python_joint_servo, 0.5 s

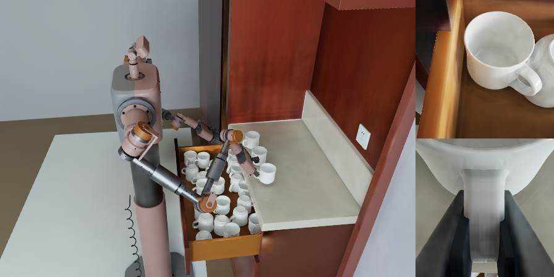R joints 143 -74 -130 -97 25 101 42, 543 -212 284, 56 0 -83, -1 -100 -1, 9. L joints -78 -70 145 -120 43 69 -66, 440 267 169, 78 -3 -63, 1 -100 5, 78. Camera 111 -1554 1440, 12 82 -56, 99 -14 0
right.servo_j([2.495, -1.295, -2.274, -1.697, 0.432, 1.765, 0.739])
right.gripper.move(0.009)
left.servo_j([-1.366, -1.223, 2.538, -2.090, 0.744, 1.202, -1.146])
left.gripper.move(0.078)

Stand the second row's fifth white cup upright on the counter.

right.servo_j([2.487, -1.292, -2.278, -1.689, 0.429, 1.749, 0.738])
right.gripper.move(0.000)
left.servo_j([-1.347, -1.228, 2.523, -2.084, 0.769, 1.189, -1.113])
